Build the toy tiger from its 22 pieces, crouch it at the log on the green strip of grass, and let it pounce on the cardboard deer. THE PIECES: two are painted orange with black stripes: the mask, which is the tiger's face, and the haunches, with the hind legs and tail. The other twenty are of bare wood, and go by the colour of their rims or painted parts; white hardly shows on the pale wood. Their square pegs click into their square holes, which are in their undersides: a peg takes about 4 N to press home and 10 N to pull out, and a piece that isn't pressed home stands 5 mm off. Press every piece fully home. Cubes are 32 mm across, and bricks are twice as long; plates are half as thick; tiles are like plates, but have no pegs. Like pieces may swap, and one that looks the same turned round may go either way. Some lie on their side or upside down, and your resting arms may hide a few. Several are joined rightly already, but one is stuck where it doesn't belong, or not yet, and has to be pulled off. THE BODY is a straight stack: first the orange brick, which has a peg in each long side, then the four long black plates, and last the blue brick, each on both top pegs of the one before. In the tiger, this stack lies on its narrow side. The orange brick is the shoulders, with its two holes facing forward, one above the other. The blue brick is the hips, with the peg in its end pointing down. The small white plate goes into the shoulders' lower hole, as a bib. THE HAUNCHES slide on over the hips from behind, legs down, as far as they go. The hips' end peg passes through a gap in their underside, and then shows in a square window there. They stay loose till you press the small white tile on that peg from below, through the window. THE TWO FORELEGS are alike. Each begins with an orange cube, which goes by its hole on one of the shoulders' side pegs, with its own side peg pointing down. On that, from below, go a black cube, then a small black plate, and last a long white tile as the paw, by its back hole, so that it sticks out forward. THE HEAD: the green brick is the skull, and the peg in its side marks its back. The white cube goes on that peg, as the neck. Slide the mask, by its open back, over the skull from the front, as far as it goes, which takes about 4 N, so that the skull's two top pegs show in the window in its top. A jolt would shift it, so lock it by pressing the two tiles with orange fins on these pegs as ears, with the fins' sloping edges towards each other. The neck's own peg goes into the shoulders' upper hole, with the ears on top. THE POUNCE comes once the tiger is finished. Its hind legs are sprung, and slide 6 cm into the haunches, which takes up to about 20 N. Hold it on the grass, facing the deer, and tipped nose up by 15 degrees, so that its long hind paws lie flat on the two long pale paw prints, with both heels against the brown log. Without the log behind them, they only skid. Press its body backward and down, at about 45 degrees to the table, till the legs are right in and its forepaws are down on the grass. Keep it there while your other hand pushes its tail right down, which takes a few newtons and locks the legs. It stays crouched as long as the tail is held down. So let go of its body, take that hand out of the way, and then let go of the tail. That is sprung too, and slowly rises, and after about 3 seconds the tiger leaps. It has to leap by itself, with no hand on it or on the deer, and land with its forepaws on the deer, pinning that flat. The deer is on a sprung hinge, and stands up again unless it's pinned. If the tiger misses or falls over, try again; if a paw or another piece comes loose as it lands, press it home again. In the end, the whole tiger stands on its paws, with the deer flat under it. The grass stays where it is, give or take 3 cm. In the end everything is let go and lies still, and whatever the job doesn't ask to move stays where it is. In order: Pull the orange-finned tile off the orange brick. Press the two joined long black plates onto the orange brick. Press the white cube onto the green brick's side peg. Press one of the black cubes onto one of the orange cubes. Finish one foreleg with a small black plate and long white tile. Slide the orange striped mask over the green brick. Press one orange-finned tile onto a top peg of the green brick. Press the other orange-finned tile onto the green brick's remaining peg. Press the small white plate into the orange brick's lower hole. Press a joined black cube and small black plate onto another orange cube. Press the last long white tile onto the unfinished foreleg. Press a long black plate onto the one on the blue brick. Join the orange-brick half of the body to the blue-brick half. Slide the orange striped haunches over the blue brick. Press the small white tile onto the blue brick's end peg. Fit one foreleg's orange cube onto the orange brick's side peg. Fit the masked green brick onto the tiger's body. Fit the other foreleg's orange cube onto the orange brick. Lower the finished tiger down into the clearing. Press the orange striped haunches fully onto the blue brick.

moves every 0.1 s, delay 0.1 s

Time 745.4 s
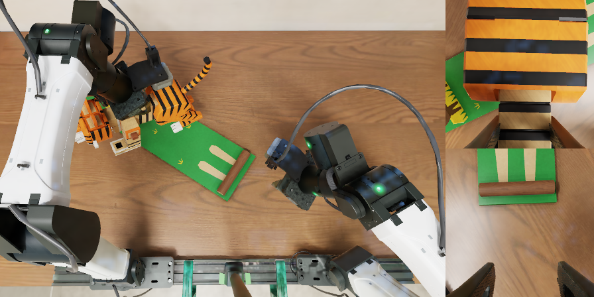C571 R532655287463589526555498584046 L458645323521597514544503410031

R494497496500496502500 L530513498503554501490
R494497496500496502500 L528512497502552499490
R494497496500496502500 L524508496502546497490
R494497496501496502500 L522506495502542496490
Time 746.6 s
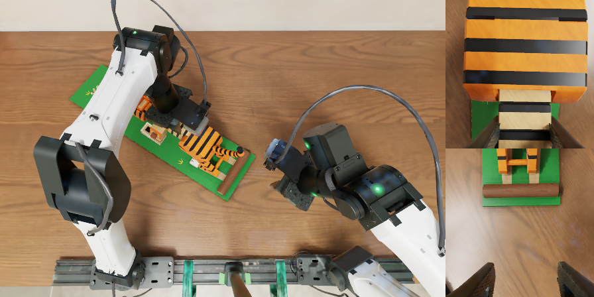C571 R531655286461589525553499585046 L476664319522596483450496413031

R499498498 L502486503503503497490
R499498498 L502486503503502497490
R499497499 L502486503503502498490
R499497499 L502486503503502498490
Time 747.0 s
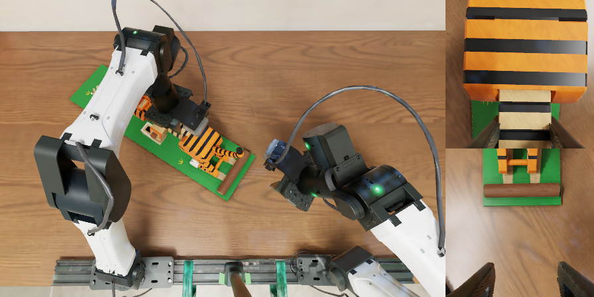C571 R531655286461589525553499585046 L476664319522596482449496414031

R499498500 L502486503503502498490
R499498500 L502485503503502498490
R499498500 L502486503503502498490
L502488503503502498490
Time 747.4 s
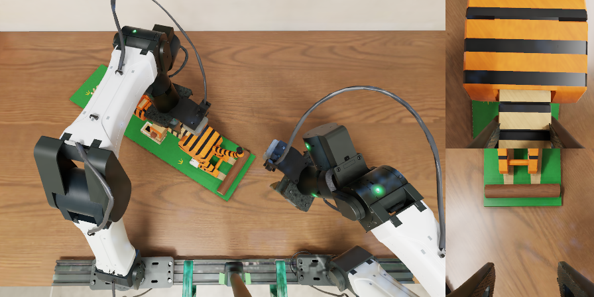C571 R530655286461588525552499585046 L476663319522596483449496414031

L501490502503502498490
L501490502503502498490
L501490501502501498490
L501490501502501498490
